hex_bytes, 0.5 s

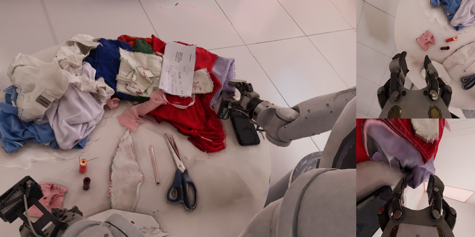R 418 766 657, -42 43 80, -6 -89 45, 60. L -75 655 142, -45 82 34, 61 0 80, 41. Camera 822, 24 81 53, 96 -28 0

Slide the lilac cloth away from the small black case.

7CF7F780B8008008007F5800800800800800800A66
